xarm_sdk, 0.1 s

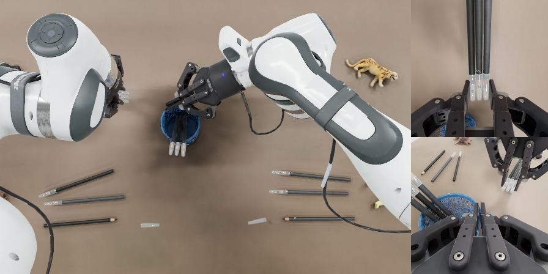R 604 76 104, -29 83 -47, 94 34 1, 6. L 635 203 65, 0 -4 -100, 99 -14 0, 29. Camera 437 13 883, 12 -1 -99, -1 -100 1
right.set_servo_cartesian([604.1, 75.5, 103.8, 179.0, -61.9, 110.6])
right.set_gripper_position(55)
left.set_servo_cartesian([635.3, 202.9, 65.0, 179.9, 2.2, 81.8])
left.set_gripper_position(282)

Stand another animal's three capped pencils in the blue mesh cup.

right.set_servo_cartesian([605.1, 76.5, 102.0, 179.2, -62.0, 110.4])
right.set_gripper_position(0)
left.set_servo_cartesian([622.0, 191.2, 113.2, 184.7, 11.1, 75.9])
left.set_gripper_position(1)
